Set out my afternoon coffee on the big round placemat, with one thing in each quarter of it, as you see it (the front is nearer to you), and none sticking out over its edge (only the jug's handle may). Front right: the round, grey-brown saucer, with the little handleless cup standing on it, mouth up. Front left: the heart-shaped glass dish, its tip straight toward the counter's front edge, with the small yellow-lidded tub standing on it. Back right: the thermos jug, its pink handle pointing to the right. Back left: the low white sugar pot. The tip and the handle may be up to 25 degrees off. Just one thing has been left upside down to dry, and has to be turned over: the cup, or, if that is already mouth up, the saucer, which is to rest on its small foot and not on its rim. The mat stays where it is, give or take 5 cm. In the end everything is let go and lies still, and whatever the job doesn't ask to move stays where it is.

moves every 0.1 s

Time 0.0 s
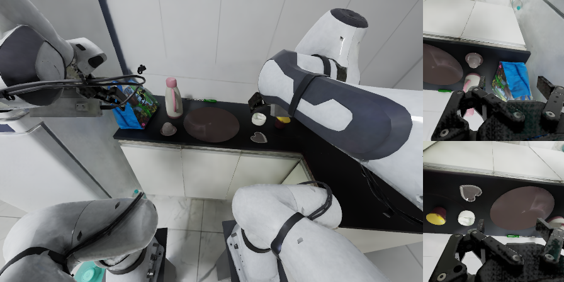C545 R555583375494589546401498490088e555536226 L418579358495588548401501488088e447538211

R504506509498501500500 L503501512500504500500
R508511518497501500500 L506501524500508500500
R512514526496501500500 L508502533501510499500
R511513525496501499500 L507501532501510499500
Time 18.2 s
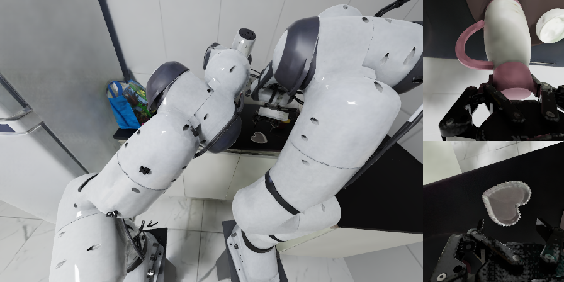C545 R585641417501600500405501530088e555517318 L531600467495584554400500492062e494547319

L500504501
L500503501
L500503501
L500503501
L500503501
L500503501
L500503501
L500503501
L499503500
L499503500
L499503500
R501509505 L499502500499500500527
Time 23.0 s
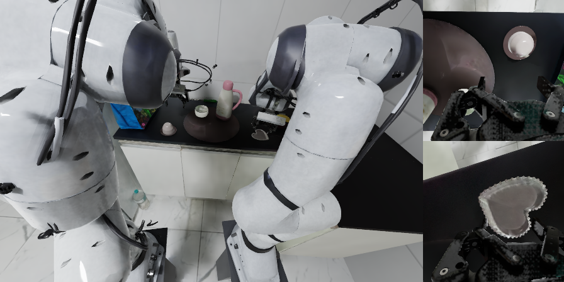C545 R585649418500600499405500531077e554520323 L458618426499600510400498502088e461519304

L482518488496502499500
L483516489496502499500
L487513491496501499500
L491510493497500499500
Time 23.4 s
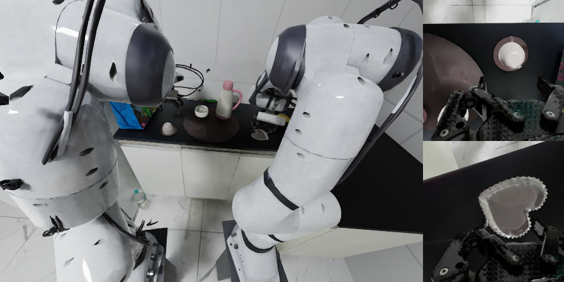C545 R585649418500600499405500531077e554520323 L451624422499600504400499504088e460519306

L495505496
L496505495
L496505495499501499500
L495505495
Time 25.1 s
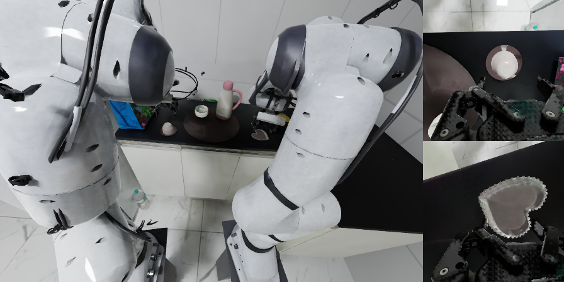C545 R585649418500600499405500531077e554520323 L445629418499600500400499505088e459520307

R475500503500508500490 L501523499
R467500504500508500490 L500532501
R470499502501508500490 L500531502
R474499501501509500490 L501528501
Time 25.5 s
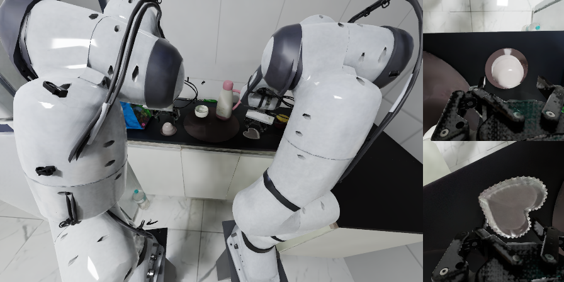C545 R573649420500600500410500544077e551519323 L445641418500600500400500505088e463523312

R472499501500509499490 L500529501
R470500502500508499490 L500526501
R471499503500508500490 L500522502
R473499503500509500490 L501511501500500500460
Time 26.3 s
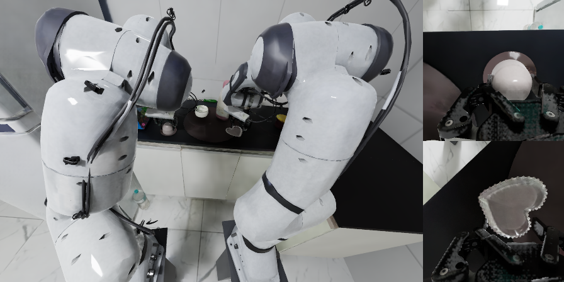C545 R548649423500600500425500566077e545519323 L445651418500600500400500505065e465526316

R472499503500508500490 L500503500500500500460
R471500503500509500490 L500500500500500500460
R471500503500509500490 L500497500
R475500503500507500490 L500482500
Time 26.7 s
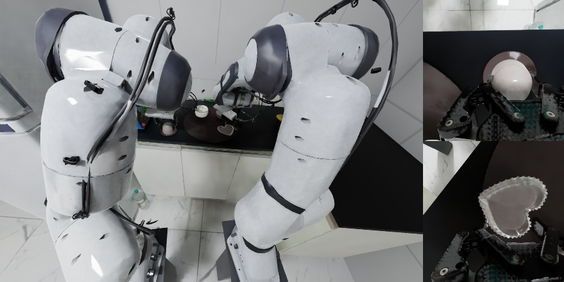C545 R536649424500600500433500575077e542520324 L445650418500600500400500505065e465526316

R479499503500506500490 L500468500
R482499502500506500490 L500460498
R477500502500507500490 L499479498
R472500503500508500490 L500497499
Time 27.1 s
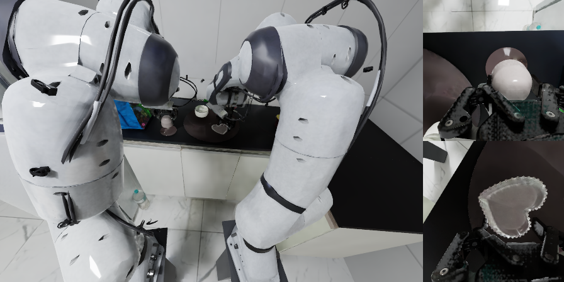C545 R527649425500600500441500581077e539521325 L445639418500600500400500505065e461522311

R470500504500509500490 L500505500
R471500504500509500490
R472500503500508500490
R471500503500508500490
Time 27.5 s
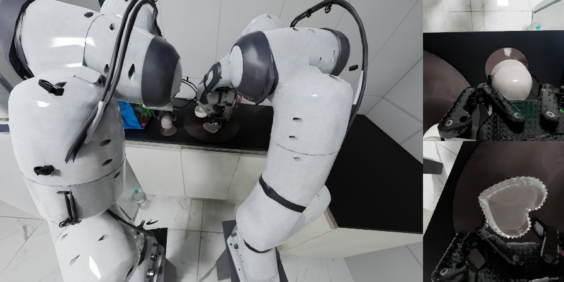C545 R515649427501600500452500588076e535523326 L445640418500600500400500505065e461522311

R471499503500509501490
R471499503500509501490
R472500503499508500490
R475500503499507500490
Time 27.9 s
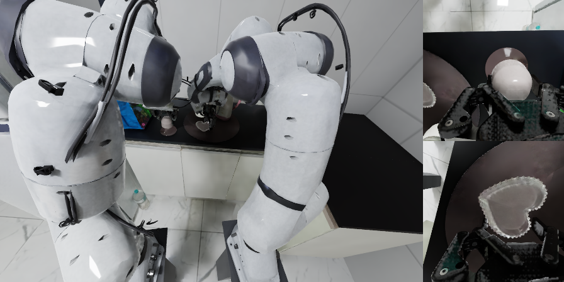C545 R504648428500600500463500593076e531525328 L445639418500600500400500505065e461522311

R482500503500505500490
R489503502500504500490
R491507501500503500490
R491508501500502500490
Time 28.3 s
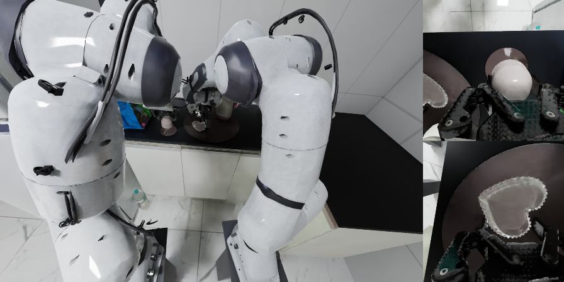C545 R498650429501600499469501595076e528527330 L446640418500600500400500505065e461522311

R492506501500502501490
R495503501
R497504501
R499507500
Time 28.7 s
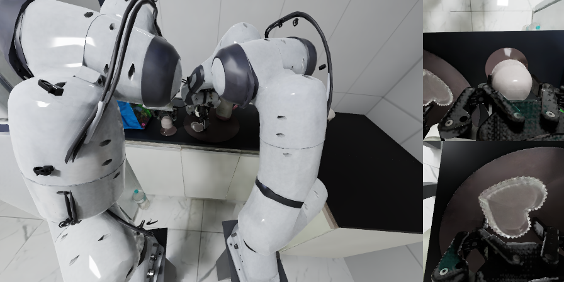C545 R497652429500600499470501595076e527528331 L446640418500600500400500505065e461522311

R499508500
R499506500
R499503500
hold
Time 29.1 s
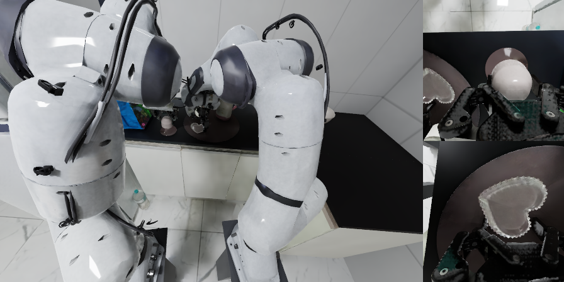C545 R496654429500600499470501596076e527529332 L445640418500600500400500505065e461522311

hold
hold
R500500500501500500514
R501500500501500500512
R508489501500501501512 L512496499500500494490
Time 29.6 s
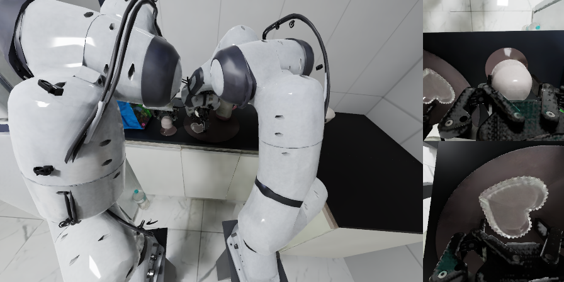C545 R497654429500600500471500596086e528528331 L446639418501600500400501505065e461522311

R516477502499501503505 L523493499500500488490
R520473498498502511500 L529491499499500484490
R519480493498503517500 L526492500499500485490
R516488492498502518500 L528492501499501485490
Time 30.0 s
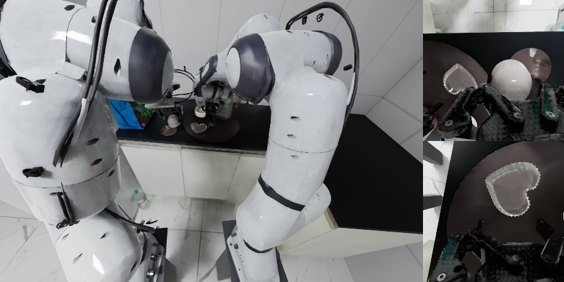C545 R504646429486599498474498597088e534524328 L456636417518598499402518504065e458521310

R513489493498502515500 L529491500500501485490
R510487494498502515500 L528492500500500485490
R512487493498502515500 L528491500500500485490
R513487493498502515500 L528492500499500485490
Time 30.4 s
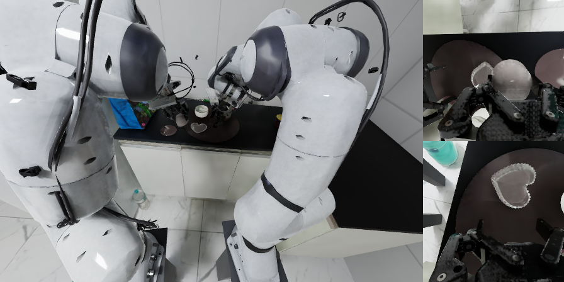C545 R510640426462592496479495598088e542521325 L469632416541591498409541504065e456520310

R512487493498502515500 L528491501499500485490
R511487494499502515500 L528491501500500485490
R513487494499502515500 L528492502500500486490
R513486494498502515500 L527492501500501486490
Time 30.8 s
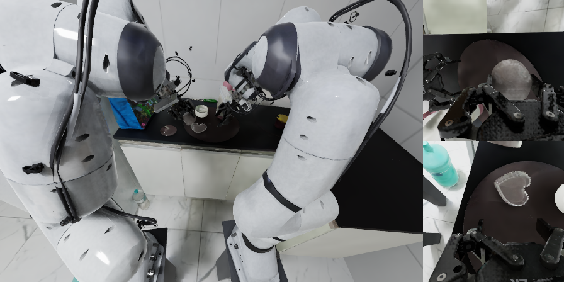C545 R516635424443582496484493598088e547520324 L481628415558581497419559504065e455521311

R512486494498502515500 L527492501500501485490
R513487495498502514500 L528492502499500485490
R513487495498502514500 L528492502499500485490
R513487494498502515500 L528491502500500485490
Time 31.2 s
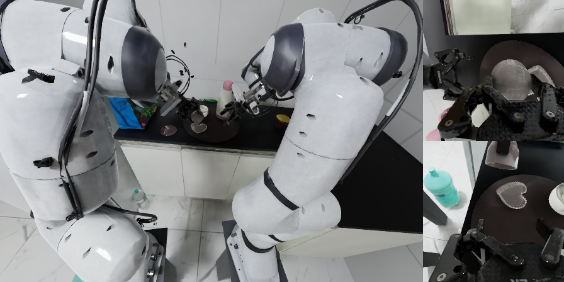C545 R521630421429570496488493599088e551520324 L491625415572569495431572503065e455522313

R513487495498503515500 L527491502500500485490
R514487496498503514500 L526491501500500485490
R513487496499502514500 L527491502500500485490
R513487496499502515500 L527491502500500485490
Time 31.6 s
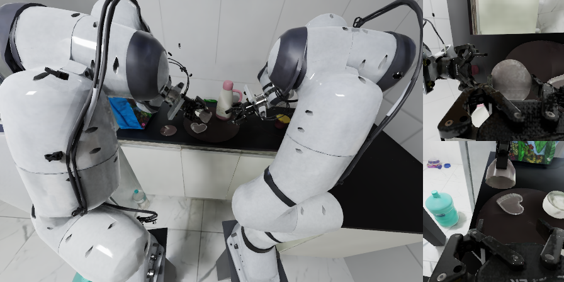C545 R526625419415553498494494600088e556521325 L502621414585552495448585502065e455524316

R514488495498502515500 L527491502500500485490
R514487495498502515500 L527491502500499485490
R513486496498502514500 L527491502500499485490
R514487496498502514500 L527490502500500485490
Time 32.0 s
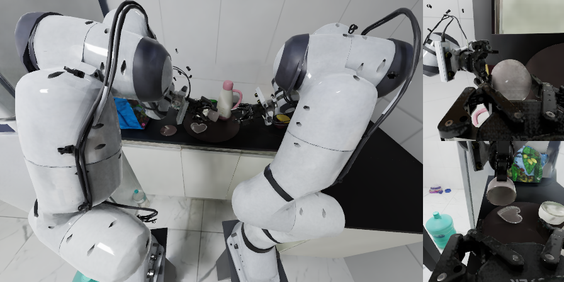C545 R532619417406533500499496600088e561523329 L514617414594534495466594501065e456526319

R514487495499502514500 L526490502500500485490
R509493498499501509500 L515494503500500491490
R508493498499501507500 L513495503500499492490
R506491498499501508500 L514492503500499491490
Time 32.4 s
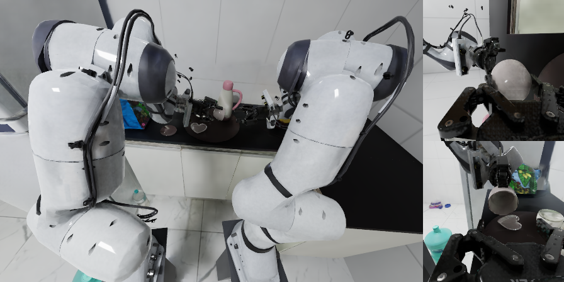C545 R536615415402517503502497600088e565526332 L522614414598518495482598500065e457529322

R509491497499501510500 L517494502500500490490
R507497498499501506500 L509499502501500494490
R503497499499500504500 L506496503501500495490
R502494499499500503500 L507495502500499495490
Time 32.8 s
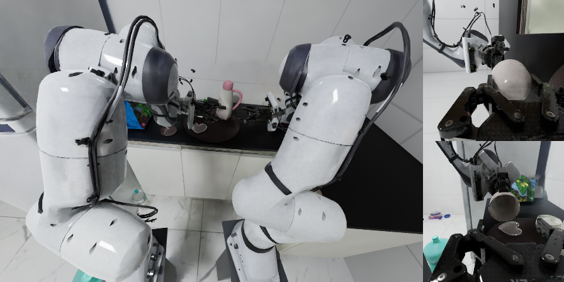C545 R539613414400508504504499600088e568528333 L527612413599509494491600500065e458530324

R505494498499500504500 L509496502500499494490
R506496499500501504500 L508498502500499495490
R504497500500501504500 L506497502500500495490
R503497499499500504500 L506496503501500495490
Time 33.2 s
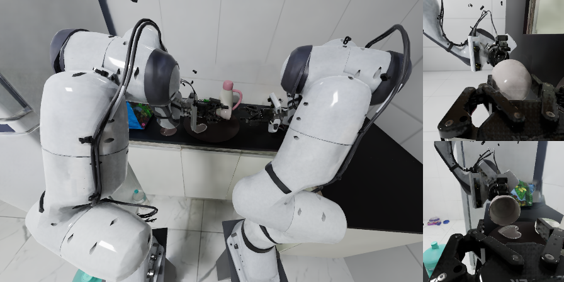C545 R541611413400503505505500600088e569529334 L530611413600503494496600499065e458531325

R504496498499500504500 L506496503501500495490
R503498500 L503498503500499497490
L501499503
L500499503
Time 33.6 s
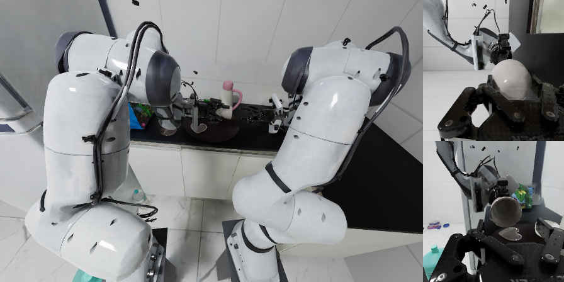C545 R542611413400500506506500600088e570529334 L531611413600501495499600499065e458532326

L500498502
L500498502
L500498502
hold
hold
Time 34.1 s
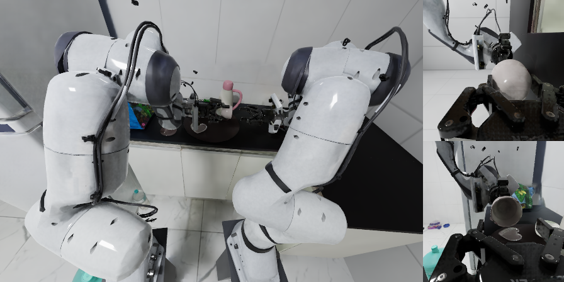C545 R542611413400500505505500600088e570529334 L531611413600500495500600499065e458532326

hold
R489499500
R478499501
R481500502
R485500502
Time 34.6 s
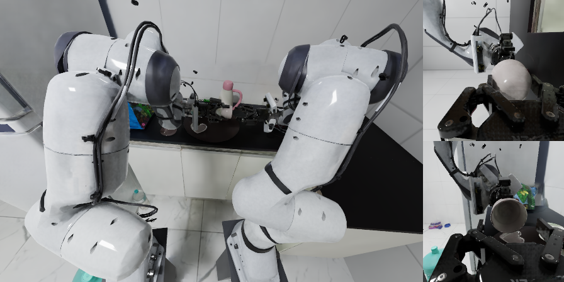C545 R535611414400500504504500600088e568528334 L531611414600500495500600500065e458532326

R489498501
R484499500
R489500501
R494500501
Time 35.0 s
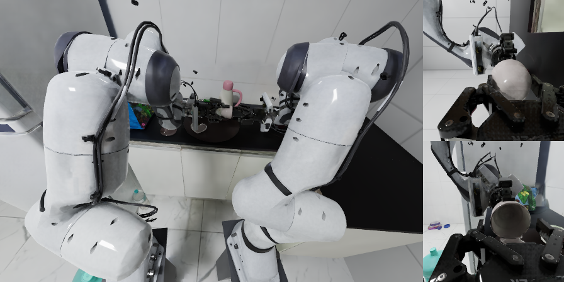C545 R530611414400500504504500600088e566527333 L531611414600500495500600500065e458532326

R495499501
R491499500
R491500500
R492500500
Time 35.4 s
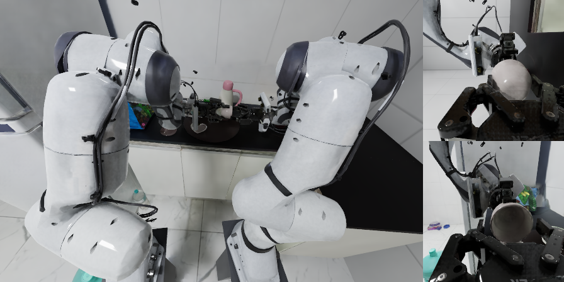C545 R528611414400500504504500600088e565527333 L531611414600500495500600500065e458532326

R495500501
R496499501500501500460
R498499501500501500460
R498499500500501500460
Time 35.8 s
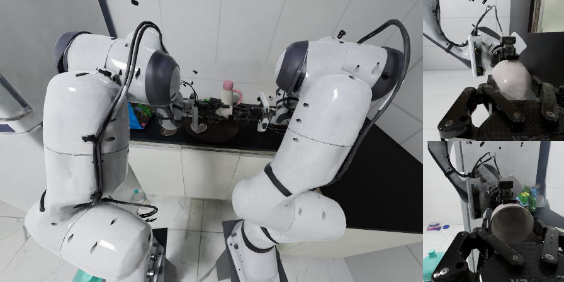C545 R527610414400500505505500600072e565527333 L531611414600500495500600500065e458532326

R498500500500500500460
R498500500500500500460
R498500500500500500460
R498500500500500500460
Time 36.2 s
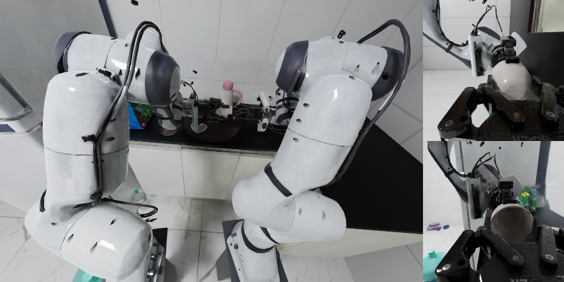C545 R526610414400500505505500600066e565527333 L531611414600500495500600500065e458532326

R498500500500500500460
hold
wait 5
L501500500500501500523
L500501500500501500523
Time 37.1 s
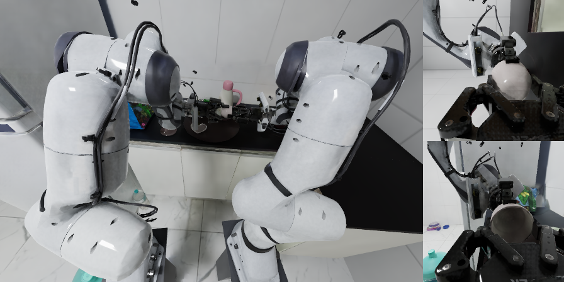C545 R526610414400500505505500600066e565527333 L531611414600500495500600500065e458532327

L500500500500501500523
L497501500500500501515
R502499500 L486501500500500501506
L475500500
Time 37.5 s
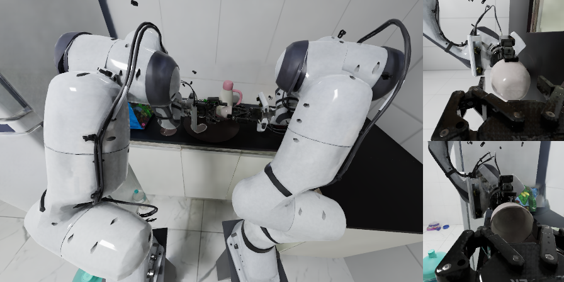C545 R526611414400500505505501600066e565527332 L528611414600501495499600500088e457533327

R507501500501500498490 L468499500
R514501500501499496490 L469500500
R517505501502497489490 L472503501500500505500
R514509503503495484490 L472506502501500510500
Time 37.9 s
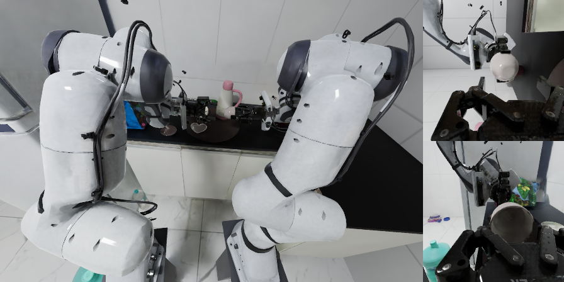C545 R531612414401510503502497600066e565526331 L516612415600505495495600500088e453532327

R510511505504495481490 L473508503501500516500
R510511504504495481490 L475510504500501519500
R512512503504495481490 L477512505500501520500
R512510504503495481490 L477512505501500520500
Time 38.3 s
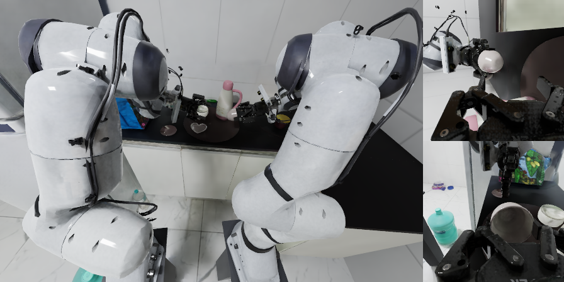C545 R536617416407537497494492599066e562523328 L505617418595532495468595501088e452528323

R511510505503495481490 L475512504501500520500
R512511504504495481490 L475511503501500520500
R513512503504495481490 L475512505500500520500
R513511504503495481490 L475513505500500520500
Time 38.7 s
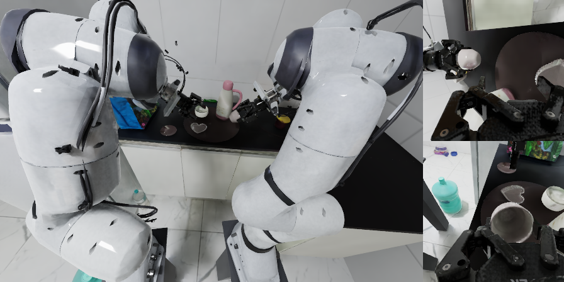C545 R541621418422562494483489598066e559520324 L495622420581558496442582503088e453525319

R512511504503495481490 L474513505500500519495
R513510505504495481490 L472512505501500518495
R513511504504495481490 L472512505501500517494
R513511503504496481490 L473512505500500517500
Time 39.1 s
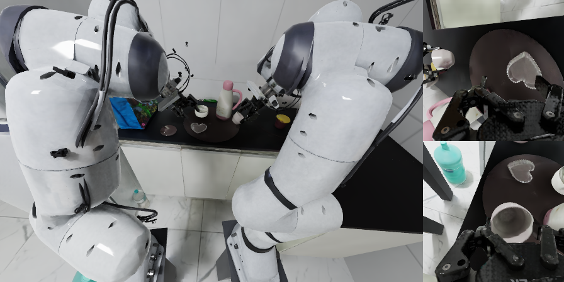C545 R546625420442581492473490596066e555519321 L483627423564577497423564504082e454524317

R513511504504496481490 L473512505500500516493
R513510504504495481490 L472512505500500515500
R513510504504495481490 L471513505500500514492
R513510504504496481490 L472513506500500515495
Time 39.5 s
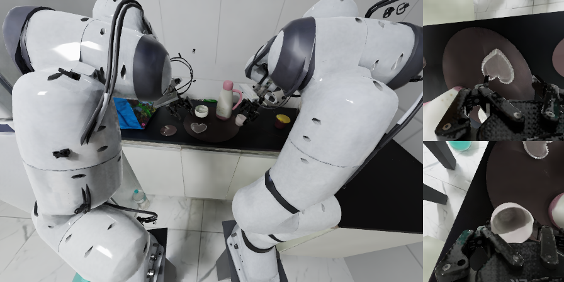C545 R551630422467594494464493593065e553517319 L472632425546589498411546505073e456525318

R513510503504496481490 L472513507500500515491
R514510504504495481490 L473513506500500515495
R514510505504495481490 L472513506500500515491
R514510505504495481490 L472512506501500515495
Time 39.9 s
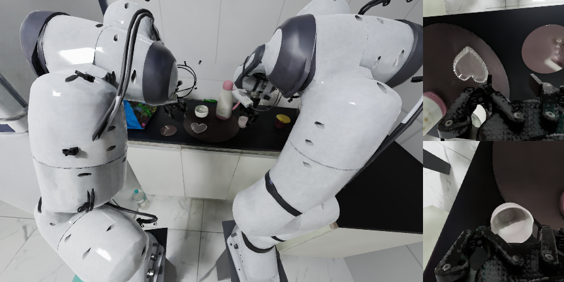C545 R557634424494600498456499590065e550517317 L461638428526597498403526505063e458527320

R508505503503498489490 L474511506501500513490
R503501501501500496490 L477509504500500511494
R502498500 L481507503500500509495
L490503502500500506500
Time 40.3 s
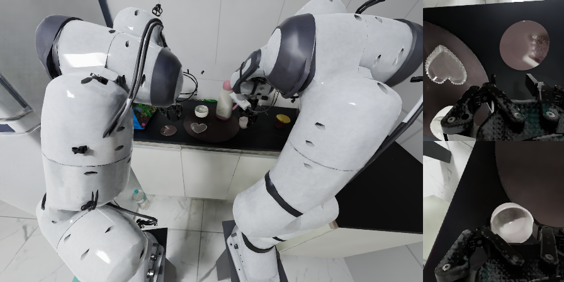C545 R558635424500600500455500589065e550516317 L453641430512599499401512506055e460528321

L492504501500499505495
L490504501500499505495
L489504502500500505500
L492503501500500504500
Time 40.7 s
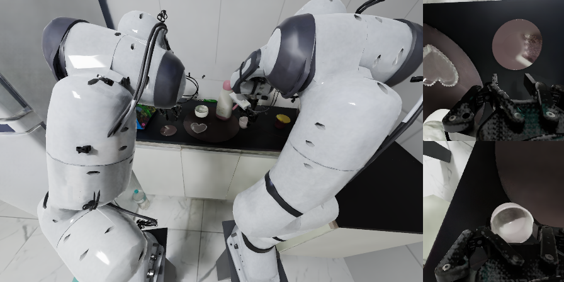C545 R558634424500600500455501589065e550516317 L450642430506600500400506505050e461529322

L492503501500500504500
L492503501500500504500
L491504501500500504500
L494502501500500503500
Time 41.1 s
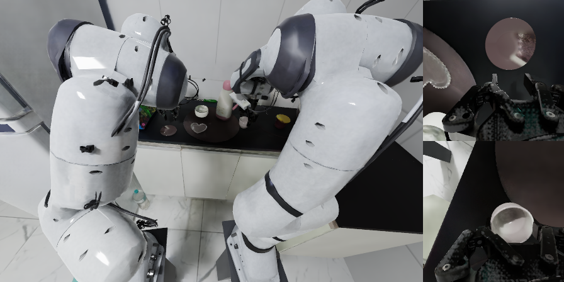C545 R558634424500600500455501589065e550516317 L447644431501600500400501506050e462530322

L497501500
hold
L498500500
L498500500
L498500500
hold
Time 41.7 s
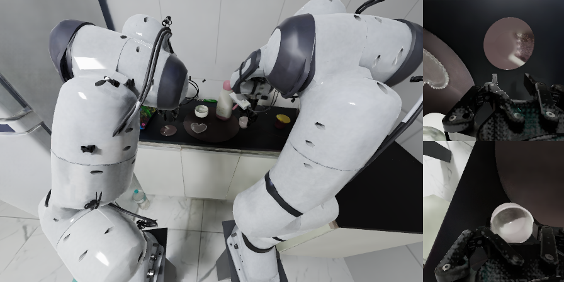C545 R558634424501600499455501589065e550516317 L446644431500600500400500506050e463531323

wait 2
L499508502
L499515504
L500521507
L501520508
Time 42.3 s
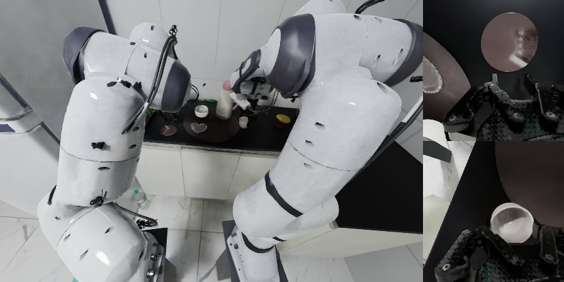C545 R558634424501600499455501589065e550516317 L446650433499600500400499505050e464533326

L501514505
L501510502
L501507501
L500506500
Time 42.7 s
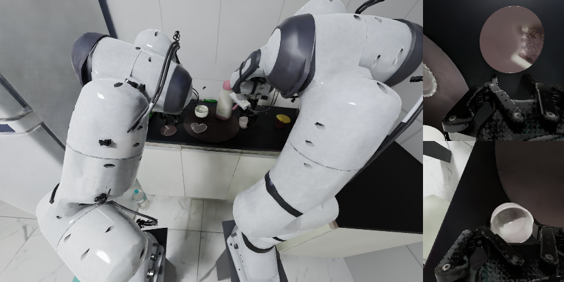C545 R558634424501600499455501589065e550516317 L446654433499600499400499505050e464535328

L500505500
L501503499
L501502496
L501501493
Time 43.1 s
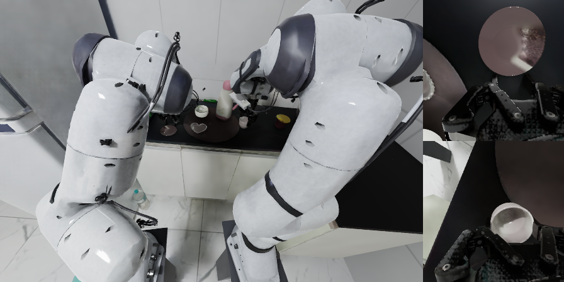C545 R558634424501600499455501589065e550516317 L446655433499600499400499505050e464536328

L501500490
L501500489
L499500484
L499499478
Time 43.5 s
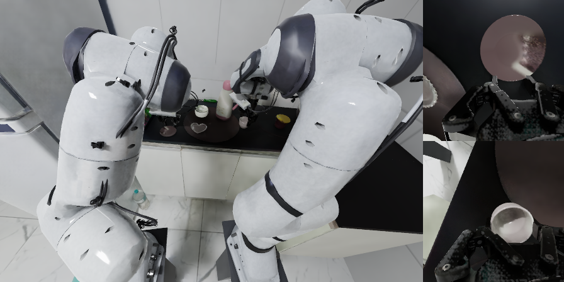C545 R558634424501600499455501589065e550516317 L446655429500600500400500505050e464533325

L499499483
L500499487
L500500488
L500500484
